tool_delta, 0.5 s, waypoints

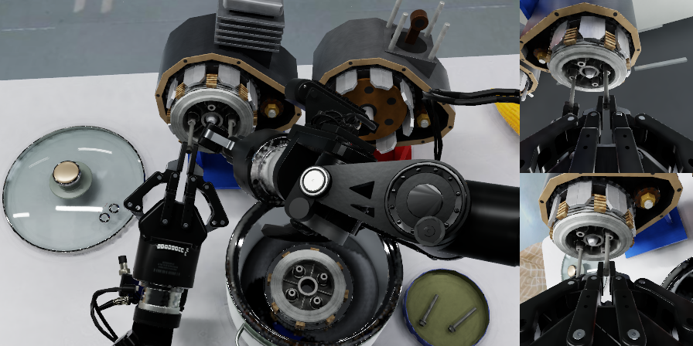R -37 646 373, -37 72 58, 81 56 -18, 9. L -89 653 368, 18 -32 93, -96 -28 8, 10. Camera 902, 0 89 46, 100 0 0

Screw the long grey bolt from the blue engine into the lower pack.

R483526484491499524491 L484493485517519501490
